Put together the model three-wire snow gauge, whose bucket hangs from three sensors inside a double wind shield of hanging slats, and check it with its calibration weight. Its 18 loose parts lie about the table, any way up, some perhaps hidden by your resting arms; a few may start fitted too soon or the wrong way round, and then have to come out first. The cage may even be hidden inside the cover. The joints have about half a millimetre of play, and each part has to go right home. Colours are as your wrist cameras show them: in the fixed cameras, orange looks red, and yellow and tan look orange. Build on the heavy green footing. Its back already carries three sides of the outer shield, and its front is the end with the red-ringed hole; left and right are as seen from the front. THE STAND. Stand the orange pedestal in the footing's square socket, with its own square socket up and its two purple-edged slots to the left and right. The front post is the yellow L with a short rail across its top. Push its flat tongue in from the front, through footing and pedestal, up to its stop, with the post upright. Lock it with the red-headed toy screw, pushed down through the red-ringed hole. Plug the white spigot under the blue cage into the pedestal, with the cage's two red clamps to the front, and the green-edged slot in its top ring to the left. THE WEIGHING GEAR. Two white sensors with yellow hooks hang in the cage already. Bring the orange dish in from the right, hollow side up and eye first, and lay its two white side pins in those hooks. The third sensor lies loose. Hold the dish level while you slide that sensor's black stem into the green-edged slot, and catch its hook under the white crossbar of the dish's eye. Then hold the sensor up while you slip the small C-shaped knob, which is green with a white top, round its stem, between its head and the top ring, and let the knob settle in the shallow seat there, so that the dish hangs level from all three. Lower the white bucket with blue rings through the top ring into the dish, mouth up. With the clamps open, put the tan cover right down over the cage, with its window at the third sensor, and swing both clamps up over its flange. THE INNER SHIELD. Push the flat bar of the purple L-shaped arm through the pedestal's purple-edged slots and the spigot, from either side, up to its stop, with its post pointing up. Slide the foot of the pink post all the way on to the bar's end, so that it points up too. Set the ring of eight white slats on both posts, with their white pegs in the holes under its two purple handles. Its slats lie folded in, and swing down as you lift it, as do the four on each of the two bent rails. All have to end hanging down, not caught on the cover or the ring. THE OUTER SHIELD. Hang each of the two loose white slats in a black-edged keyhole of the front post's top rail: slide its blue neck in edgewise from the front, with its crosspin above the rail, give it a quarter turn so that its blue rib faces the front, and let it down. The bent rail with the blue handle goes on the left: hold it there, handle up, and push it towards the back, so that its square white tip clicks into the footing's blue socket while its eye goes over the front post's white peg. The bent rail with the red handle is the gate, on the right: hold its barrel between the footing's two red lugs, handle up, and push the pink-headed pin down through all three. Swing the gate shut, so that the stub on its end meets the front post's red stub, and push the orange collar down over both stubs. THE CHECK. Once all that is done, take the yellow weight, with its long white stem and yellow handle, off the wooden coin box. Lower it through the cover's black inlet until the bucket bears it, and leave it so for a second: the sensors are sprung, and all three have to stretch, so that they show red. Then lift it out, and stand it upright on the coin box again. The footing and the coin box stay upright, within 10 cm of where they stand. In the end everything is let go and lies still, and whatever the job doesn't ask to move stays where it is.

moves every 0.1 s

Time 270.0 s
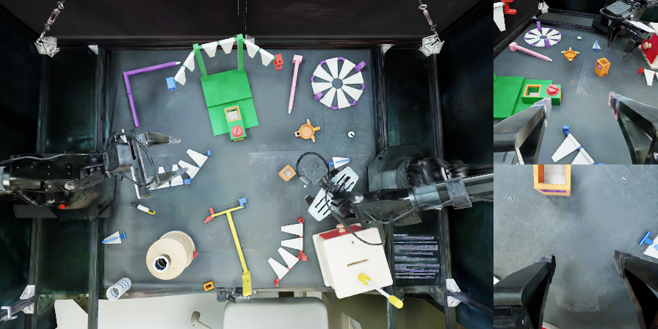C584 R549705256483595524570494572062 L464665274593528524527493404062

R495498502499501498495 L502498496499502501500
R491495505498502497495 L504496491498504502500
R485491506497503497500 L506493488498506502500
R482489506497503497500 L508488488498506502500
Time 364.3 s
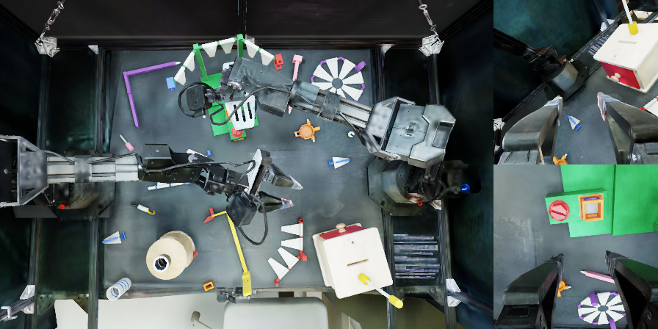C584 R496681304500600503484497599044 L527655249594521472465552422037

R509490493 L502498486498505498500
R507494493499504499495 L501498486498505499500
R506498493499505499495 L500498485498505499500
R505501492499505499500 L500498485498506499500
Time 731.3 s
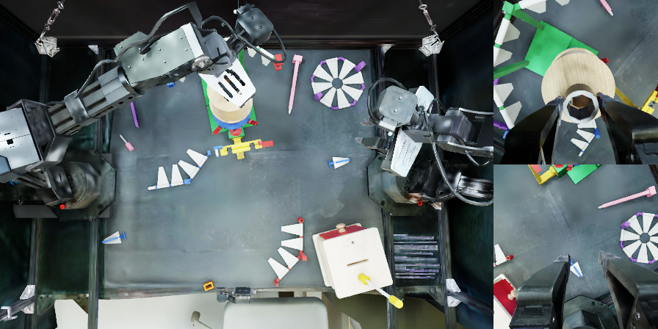C584 R555643283453585523539497592030 L491648311520596519566501425036

hold
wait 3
L500500501
L500502500
L500502500
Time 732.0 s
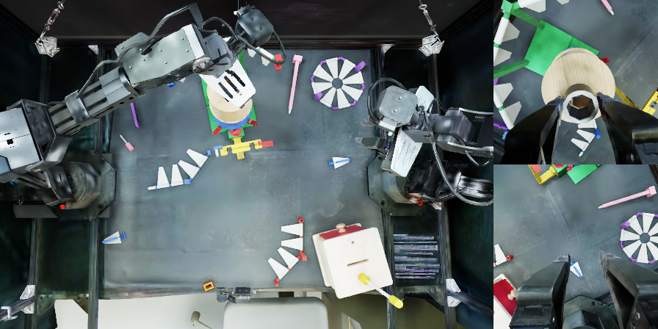C584 R555643283453585523539497592030 L491649311520596519566501425036

hold
hold
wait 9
L500502500
L500506499
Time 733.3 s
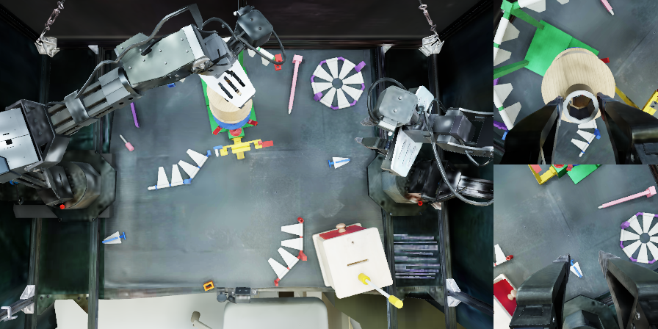C584 R555643283453585523539497592030 L491649311520596519566501425036

L500507500
L500508500
L500508500
L500507500
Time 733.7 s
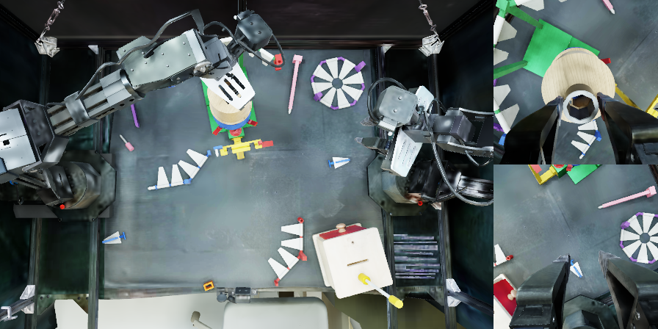C584 R555643283453585523539497592030 L491652311520596519566501425036

L500507500
L500508501
L500507500
L499507500
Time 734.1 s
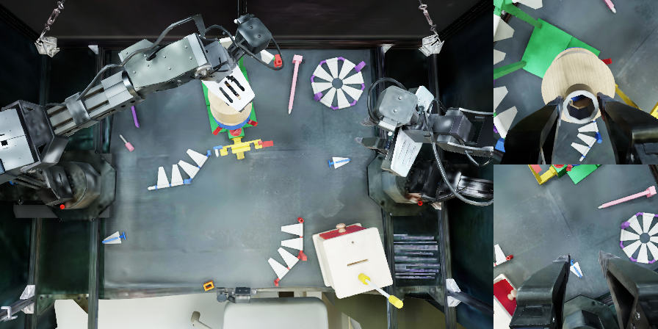C584 R555643283453585523539497592030 L491655311520596519566501425036

L499508500
L500507500
L500508501
L500508501
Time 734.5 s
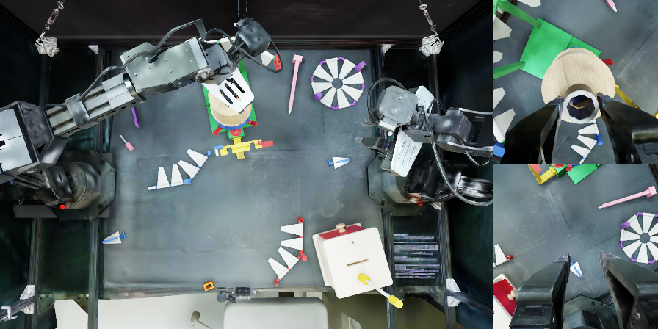C584 R555643283454585523539497592030 L491657311520596519566501425036

L500508501
L499507501
L499508501
L499507501
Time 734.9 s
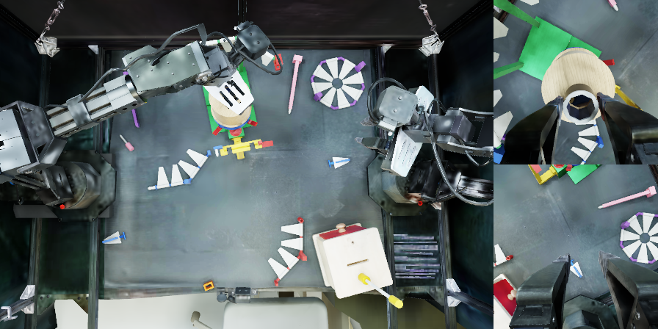C584 R555643283454585523539497592030 L491660311520596519566501425036

L500508501
L499508501
L499508501
L499508501
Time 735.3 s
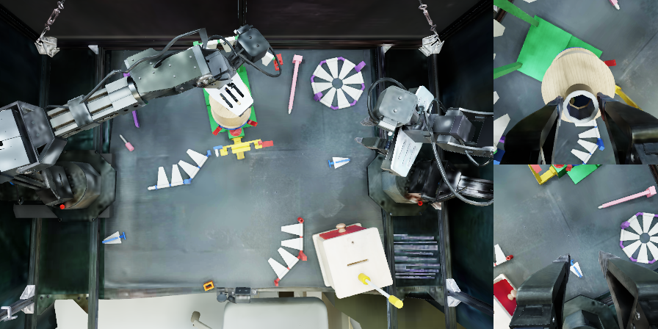C584 R555643283454585523539497592030 L491662311520596519566501425036

L499508501
L499508501
L500508502
L500508501
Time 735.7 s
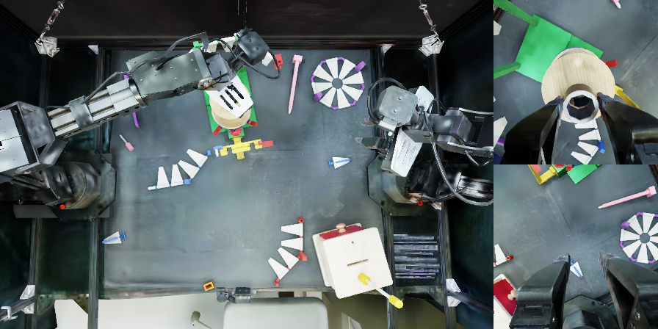C584 R555643283454585523539497592030 L491665310520596519566501425036

L499508501
L499508501
L499508501
L499508500
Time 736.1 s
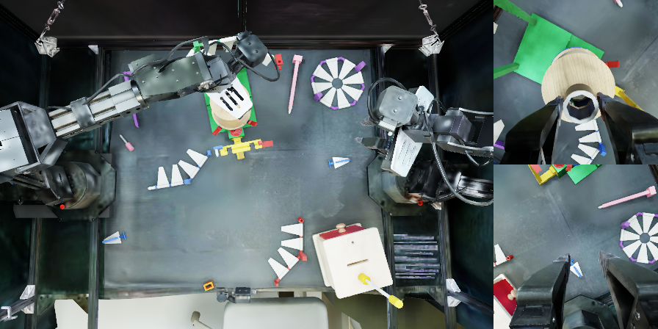C584 R555643283454585523539497592030 L491667310521596519566501425036

L499505501
L499503500
L499504500
L499503500
L500503500
L500503500
L499503500
L499503501
L500503500
L500502500
L500503500
L500503500
L500503500
L500503500
L500503500
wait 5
L500501500
L499500499
L500500500
hold
hold
hold
L500500500500500499514
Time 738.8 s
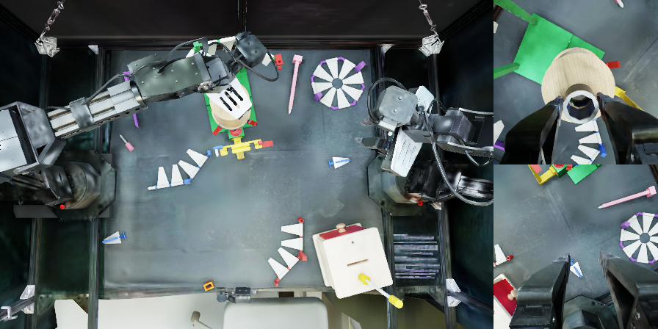C584 R555643283454585523539497592030 L490667311521596519566501425036

L500500500500500499513
L500500500500500500510
L501497501
L501497501
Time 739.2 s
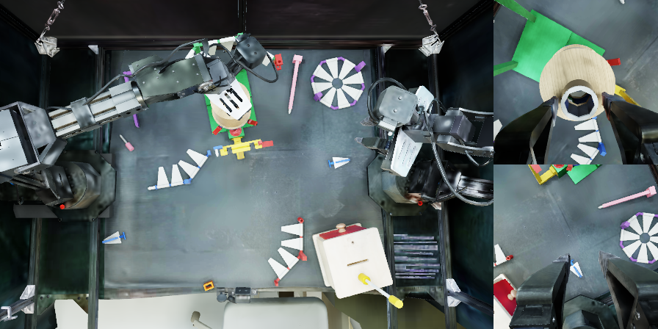C584 R555643283454585523539497592030 L490668310520596518566500425047

L501496501
L501497501
L501497501
L501497501
L501497501
L501497500
L501498500
L501498500
L500498500
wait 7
R497504500501500502491 L499495499
R492508501501501504491 L498491499
R489513500501501505495 L497489498
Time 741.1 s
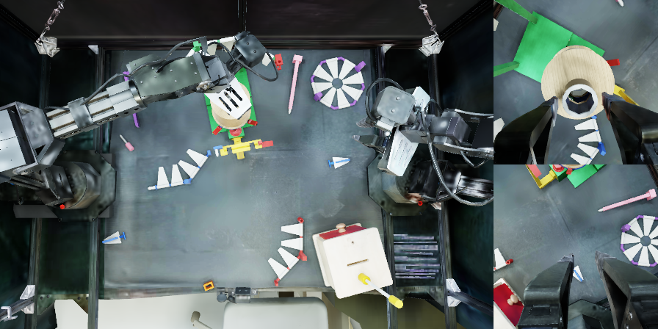C584 R553644283451584524540497591022 L490666310520596519567500425047

R489514500501501506500 L497487498
R489514500501500506500 L497487497
R489514500501500506500 L498487497
R489514499500501506500 L498488497
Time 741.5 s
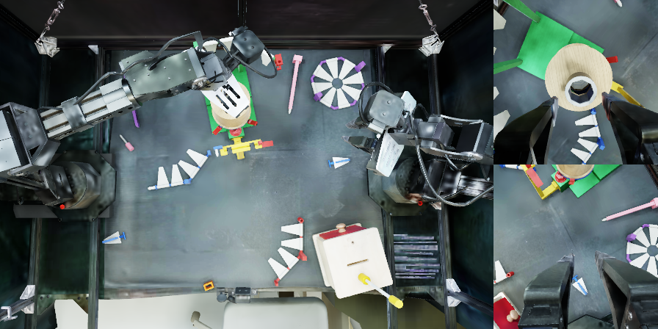C584 R549649284446580526542499591022 L489662310520596519567500426047

R491512499500501504500 L498490497
R492510498501500504491 L496489497500500500483
R492512497500499505491 L495487496500501500483
R492513497500499506495 L495485495500501500490
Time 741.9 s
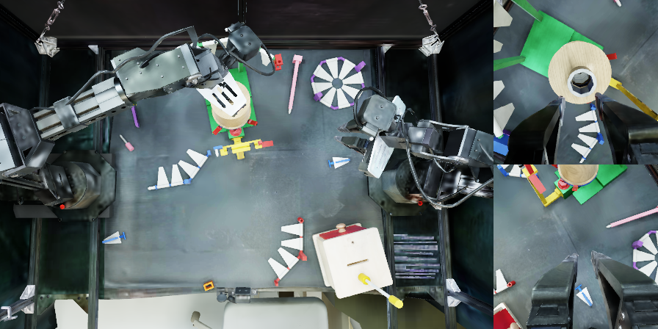C584 R546652283441577526542501591013 L487658309521596519567500426031

R492513497500500506500 L495484495
R492513496500500506500 L494484495
R492513496500500506500 L494484494
R492512496500499506500 L494485494
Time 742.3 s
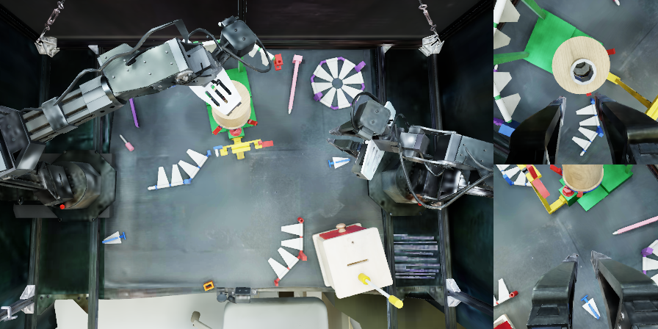C584 R544656283436572527542504591013 L485652308521596519567500426031

R493511497500499505500 L495486494
R494510495500499505494 L496486494499501500479
R494510494499499505494 L495486492499502500479
R493510493499498506500 L495486491499502500488
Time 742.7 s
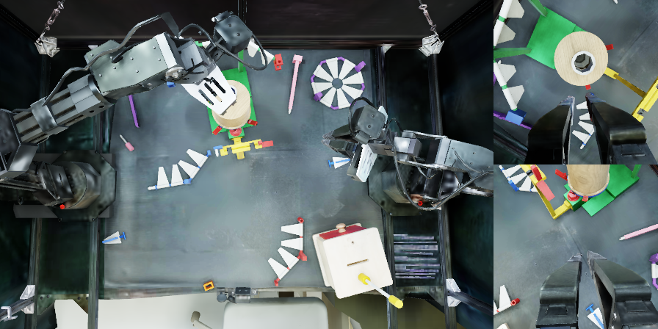C584 R542659282432569526541507591005 L483648307521596519567500426011

R493511493499499506500 L495486491
R493511493499499506500 L495487491499502500500
R493511492499498505500 L495487491
R494511493499498505500 L495486491499503499500
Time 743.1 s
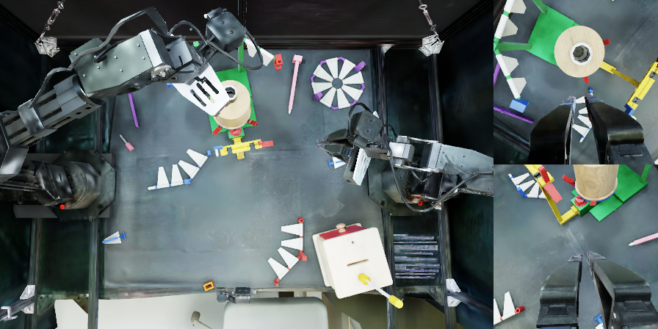C584 R539662280426563524540511591005 L480642305522596518566499425009

R494511494499498505500 L495487492
R491511493499498505500 L500492489499504498500
R488511493498498505500 L506497487499505498500
R487511492498498505500 L509500485498506497500
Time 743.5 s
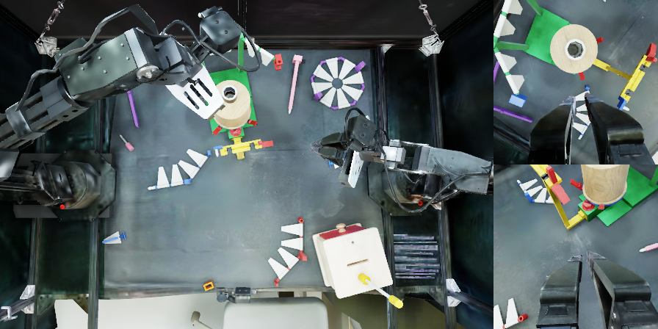C584 R536665278422559522537515592005 L480638302526595517564497423009

R487511493498498505500 L510502484498506497500
R487511492499497506500 L509503485498506497500
R487511492498498506500 L509504485498506497500
R487511492498498505500 L509506484498507498500
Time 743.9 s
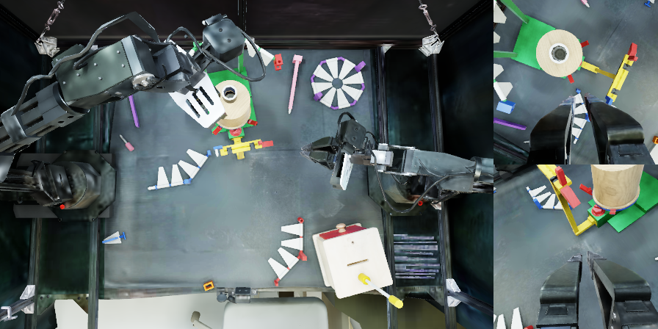C584 R531668276418554519534520592005 L484636298533593515559492420009

R491507494499498503500 L506507488498505499500
R491507496500499503496 L507509488498505499491
R489508498500499504500 L509510488498505499491
R487509498500499504500 L510510487498505498500
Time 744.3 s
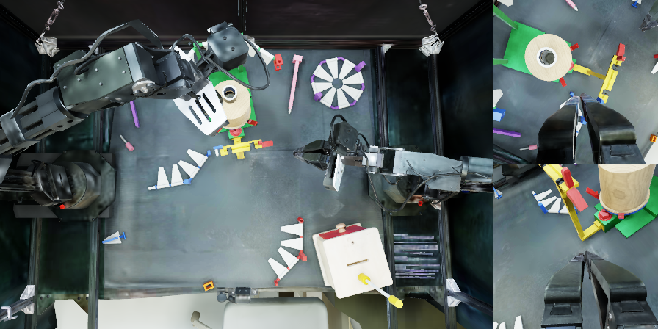C584 R527671275415550518532522592000 L487637295537592512555489417000

R486508498499500504500 L511511486497505498500
R486508499499501504500 L511511485497506498500
R486508498499501504500 L511511486498506498500
R486508498499501504500 L512511485498506498500
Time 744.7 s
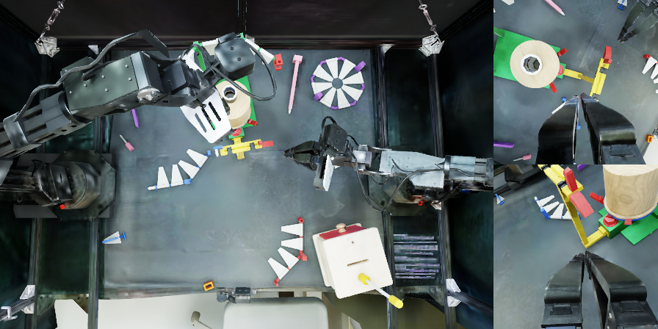C584 R522674275413547518531524592000 L490638291542590509550485415000

R488507498499500504500 L510511486498505498500
R488507501500501504500 L510511486497505498500
R489508503501502504500 L510511485497505498500
R489508505502503504500 L511511484498505497500
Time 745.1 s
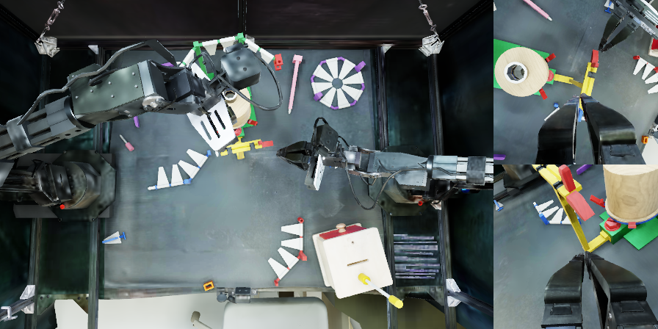C584 R517677276412543520533525591000 L494639288547588505545481413000

R489508505502503504500 L511511483498505497500
R489508505502503505500 L511510483497505497500
R489507505503503505500 L510511484497505498500
R489507505503503505500 L510511484497505497500
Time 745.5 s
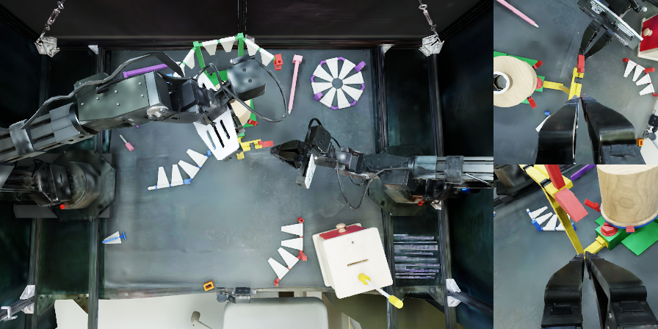C584 R514681278411539524536524590000 L498640283552585501540477411000

R490505504502502504500 L509511486498504498500
R492504505503502504500 L509510485498504498500
R494504506504503503500 L510509483498504497500
R495505507505503503500 L510511482497505497500
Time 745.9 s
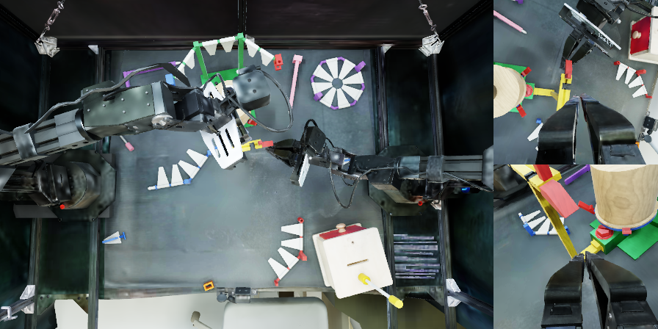C584 R512684281411537528538522590000 L501641280556583499536474410000

R495505507505503503500 L510511483497505496500
R496505507505504504500 L510510483497504496500
R496505507504504504500 L510509482497504496500
R495505507504504504500 L509510481497504497500
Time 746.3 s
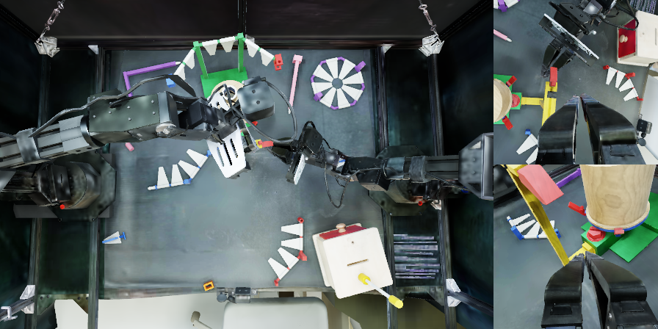C584 R511689284412533535543519589000 L505642274562579494530469410000

R496503506504503503500 L507509485498504498500
R498502505504502502500 L507509485498503497500
R500502505505502502500 L508509484497503497500
R500503506506503502500 L508509482497503496500
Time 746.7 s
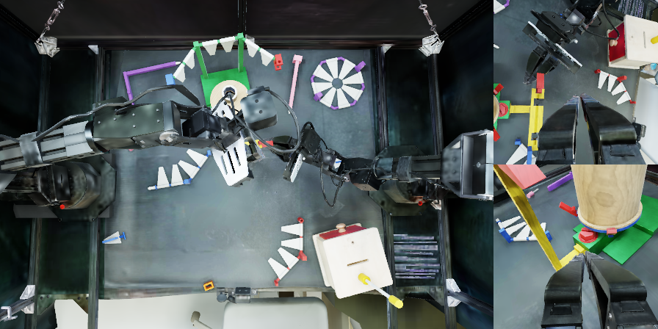C584 R511691286413530540546515588000 L508643270566575490526466410000

R501503506506503502500 L508509481497504496500
R501503505506503502500 L508509481497503496500
R501504506505503502500 L508509481497503496500
R501504506505503502500 L508509481497503495500
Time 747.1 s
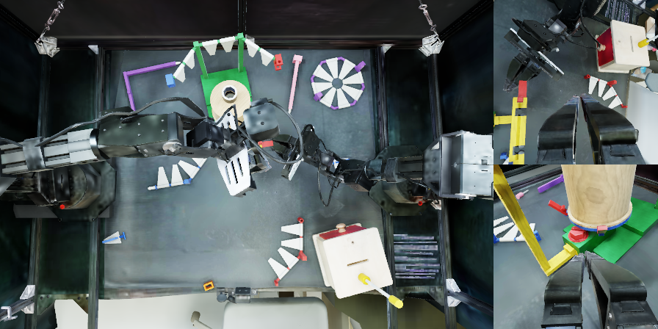C584 R511695289415526546549510586000 L512643265570570487521461410000

R500500503504502502500 L506509486498503497500
R501499504505502501500 L505508486498502497500
R503501504506503501500 L506509484497501496500
R504502505506503501500 L507509482497501495500
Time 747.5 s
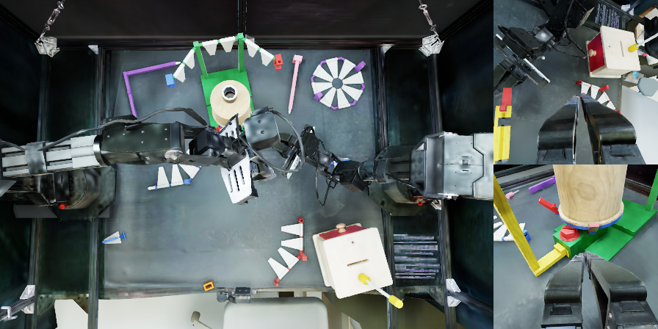C584 R512697291417524550553505585000 L514644261575565484518458411000

R504502505507503501500 L507509481497502495500
R504502506507503501500 L507509481497502495500
R504502505507503501500 L507510482497501495500
R503500504505502501500 L505509486498501496500
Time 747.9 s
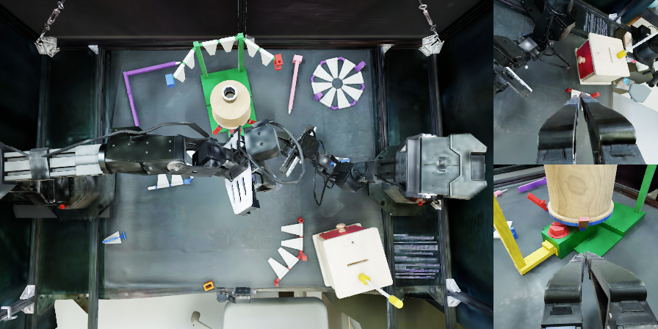C584 R513699294419520555556499583000 L517644256579558482513454412000

R502498501503501501500 L504509486498500495500
R501496499 L504511485497498494500
R500496498 L505512483496497493500
R500496498 L505512481496497493500
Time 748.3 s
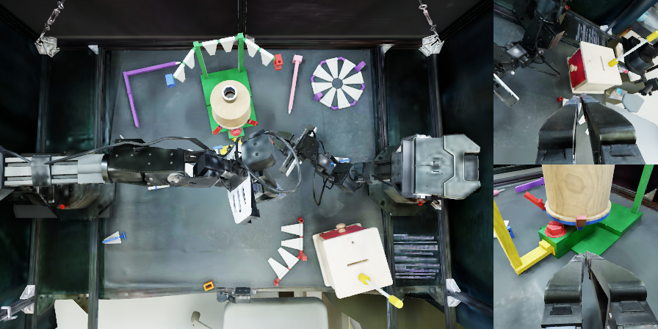C584 R514700294419519556557498582000 L519646251585549482511450414000

R499495498 L504511484497498494500
R500496499 L502515488498495493500
R500496499 L500518490498491492500
R500496500 L499519491498490492500
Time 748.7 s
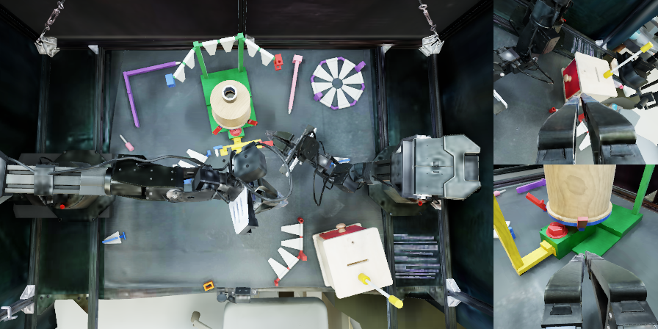C584 R514699294419518556556497583000 L520648248591539488512446417000

R500497500 L495520494499491494500
L492522500501490496500
L490522504501489498500
L489522505501489499500
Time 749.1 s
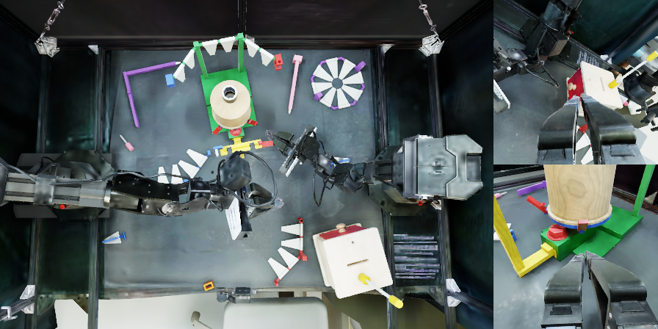C584 R513698294419518556556498583000 L519651248595532498516446417000

L488522505500490500500
L488522507502491501500
L487522508503492501500
L487521507503492501500
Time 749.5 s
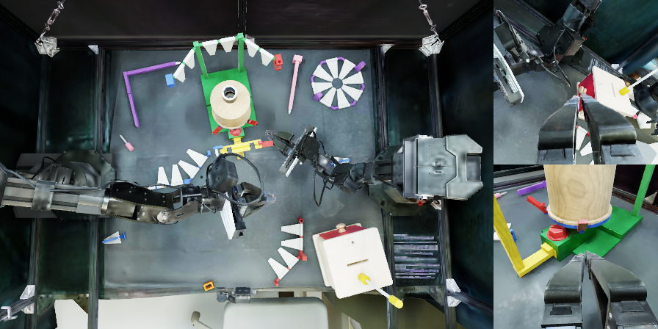C584 R513698294419518556556498583000 L514656250595529511526446420000

L487522507503492502500
L489519505503494502500
L488519506504495503500
L487519507504495503500
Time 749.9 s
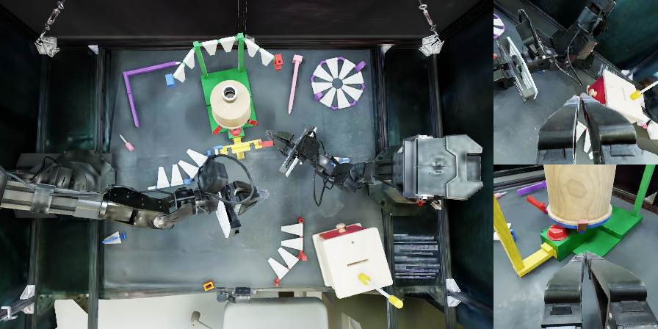C584 R513698294419518556556498583000 L512658253594528519532447421000

L486520508505494503500
L485520508505494503500
L485519507505494503500
L485519508505494503500
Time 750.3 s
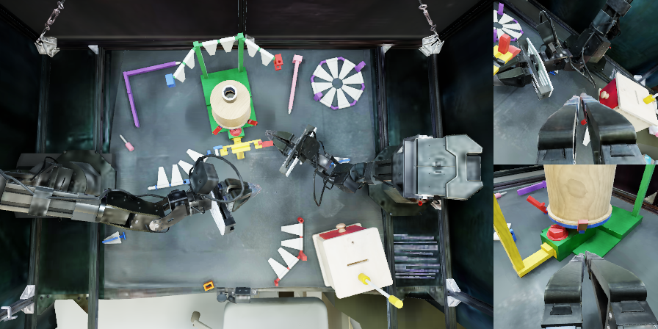C584 R513698294419518556556498583000 L507661256592528529539451422000

L488518506504496503500
L487517506504496504500
L486518507504495504500
L484518507505495505500
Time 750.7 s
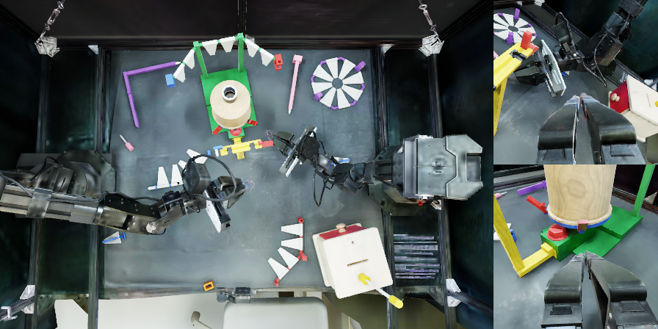C584 R513698294419518556556498583000 L503663258589527536545453424000

L484518508506495505500
L484518509506495504500
L484519509506495504500
L485518507505496504500
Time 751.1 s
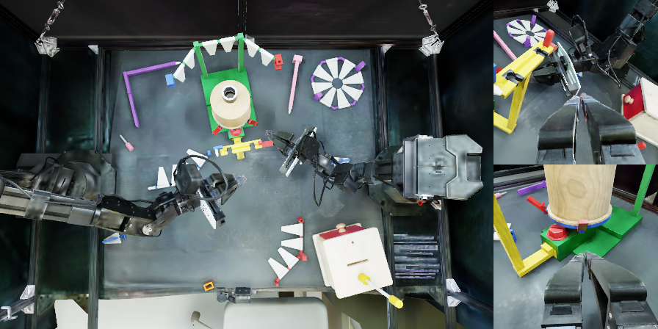C584 R513698294419518556556498583000 L498666261586527543550457425000

L485518507505496505500
L484517507505496505500
L483516509506496505500
L482517508506496506500
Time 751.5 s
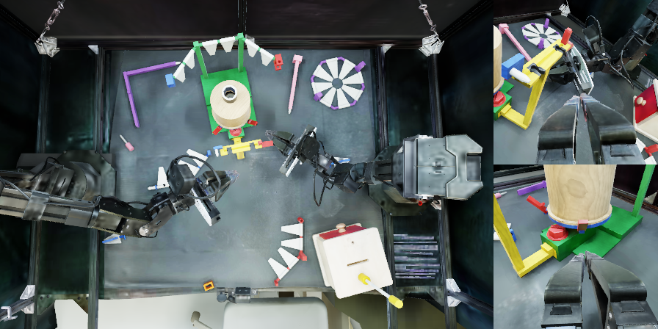C584 R513698294419518556556498583000 L494667264583526549556461427000

L482517509506495506500
L483516508506495505500
L484516507506496505500
L483516508506496505500
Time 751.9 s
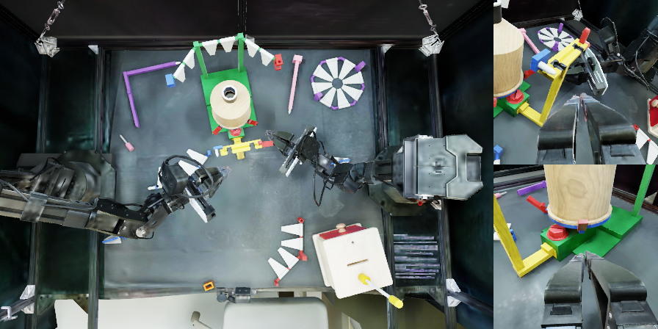C584 R513698294419518556556498583000 L489669267579526556561465429000

L482515508507496506500
L482515509507496506500
L482514508507496506500
L481515509507496506500
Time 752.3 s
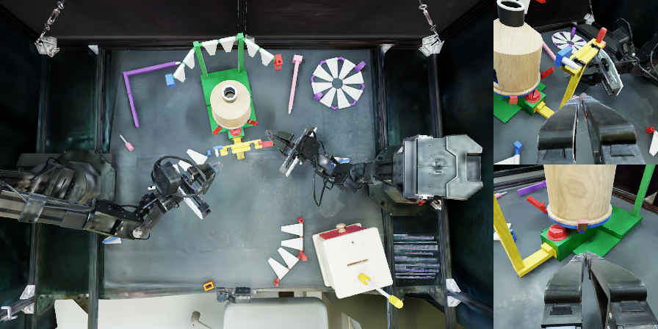C584 R513698294419518556556498583000 L484670270575524562566471431000

L481514509506496506500
L482514508506496506500
L483512508506496506500
L482512508507496506500
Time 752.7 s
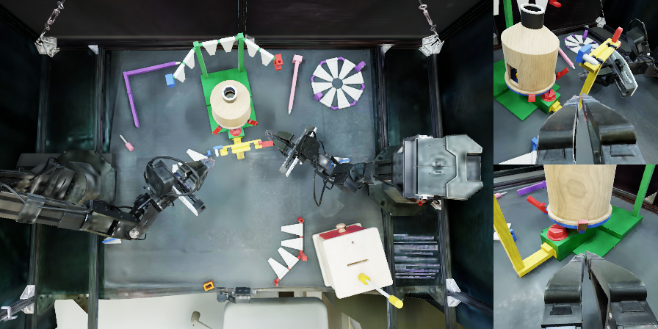C584 R513698294419518556556498583000 L479671272571523567571475434000

L481513509507496507500
L480512509507496507500
L480512509508496507500
L480512509508496506500
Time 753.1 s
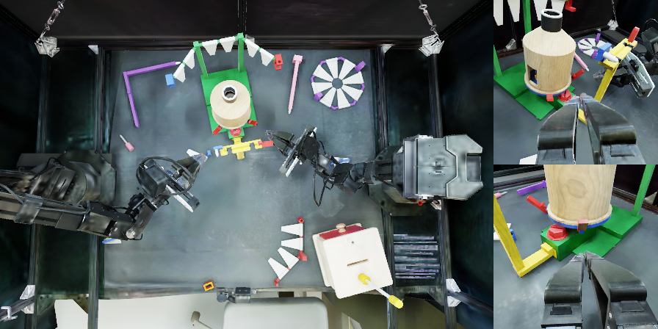C584 R513698294419518556556498583000 L474672275566521572575481437000

L484511507506497506500
L485514508507496507500
L484515509508495507500
L483517510509495508500
